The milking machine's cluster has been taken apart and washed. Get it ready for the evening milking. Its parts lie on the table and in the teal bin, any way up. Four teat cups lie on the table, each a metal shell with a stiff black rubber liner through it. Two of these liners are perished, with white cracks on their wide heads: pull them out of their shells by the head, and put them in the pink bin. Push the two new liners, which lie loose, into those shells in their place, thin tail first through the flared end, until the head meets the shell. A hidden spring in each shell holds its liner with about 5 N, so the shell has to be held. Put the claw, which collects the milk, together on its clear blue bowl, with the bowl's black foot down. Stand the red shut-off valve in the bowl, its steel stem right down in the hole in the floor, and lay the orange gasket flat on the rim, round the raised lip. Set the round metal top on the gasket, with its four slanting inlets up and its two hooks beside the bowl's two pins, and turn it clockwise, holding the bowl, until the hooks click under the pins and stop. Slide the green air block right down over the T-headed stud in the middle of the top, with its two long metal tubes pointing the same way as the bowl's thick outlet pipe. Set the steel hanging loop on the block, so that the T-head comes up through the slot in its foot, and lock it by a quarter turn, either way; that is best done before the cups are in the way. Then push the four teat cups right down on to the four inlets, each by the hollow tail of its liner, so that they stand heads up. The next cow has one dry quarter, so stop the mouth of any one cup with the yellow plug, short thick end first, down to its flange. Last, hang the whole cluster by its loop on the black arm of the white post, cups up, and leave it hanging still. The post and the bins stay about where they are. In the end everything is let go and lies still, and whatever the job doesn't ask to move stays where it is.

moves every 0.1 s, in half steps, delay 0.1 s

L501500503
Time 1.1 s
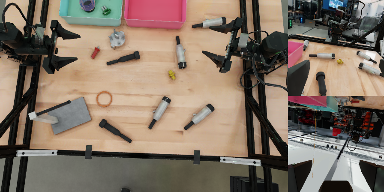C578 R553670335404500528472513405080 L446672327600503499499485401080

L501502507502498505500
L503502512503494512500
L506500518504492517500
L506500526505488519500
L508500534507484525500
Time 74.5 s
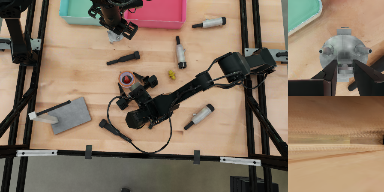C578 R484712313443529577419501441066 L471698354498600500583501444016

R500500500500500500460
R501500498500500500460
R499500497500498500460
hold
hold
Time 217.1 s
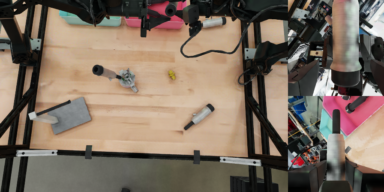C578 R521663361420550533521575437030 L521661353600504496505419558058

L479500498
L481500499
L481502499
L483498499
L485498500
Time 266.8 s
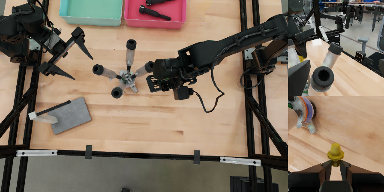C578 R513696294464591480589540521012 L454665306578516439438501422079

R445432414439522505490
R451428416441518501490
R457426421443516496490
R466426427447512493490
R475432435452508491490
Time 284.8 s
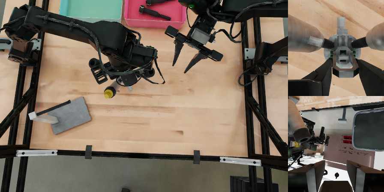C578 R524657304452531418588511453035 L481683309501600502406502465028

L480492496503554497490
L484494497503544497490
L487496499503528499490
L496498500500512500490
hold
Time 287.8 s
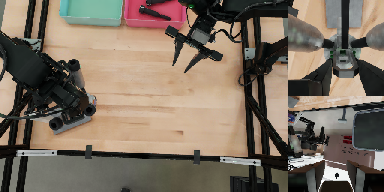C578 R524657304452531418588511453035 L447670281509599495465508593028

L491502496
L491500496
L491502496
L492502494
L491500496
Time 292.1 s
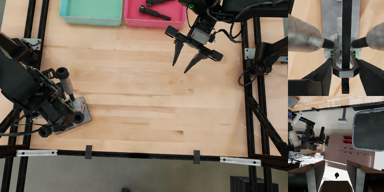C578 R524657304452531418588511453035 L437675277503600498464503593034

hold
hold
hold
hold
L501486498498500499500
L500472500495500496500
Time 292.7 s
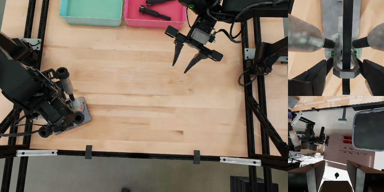C578 R524657304452531418588511453035 L437675277504600498464503593041

L500460500491500492500
L500456500489500489500
L501442498485500485500
L501430498480500481500
L501414498476500475500
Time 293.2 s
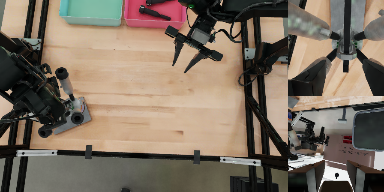C578 R524657304452531418588511453035 L437664277512599489464515592041

L500406500472500473500
L502442501484500482500
L502482501496500494500
hold
hold
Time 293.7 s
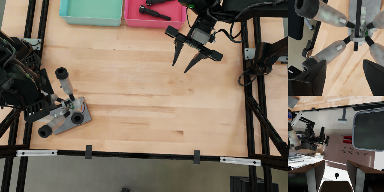C578 R524657304452531418588511453035 L437650276526594476467532589041

hold
hold
hold
hold
hold
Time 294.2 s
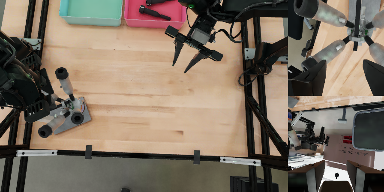C578 R524657304452531418588511453035 L438650276526594476467532589041

hold
hold
hold
hold
hold
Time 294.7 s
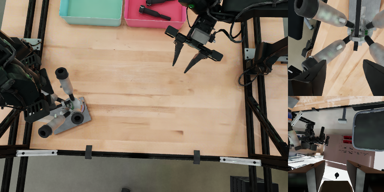C578 R524657304452531418588511453035 L438650276526594476467532589041

hold
hold
hold
hold
hold
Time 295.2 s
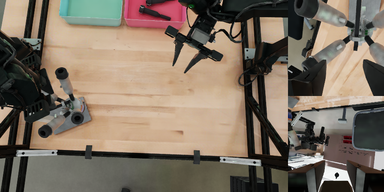C578 R524657304452531418588511453035 L438650276526594476467532589041

done
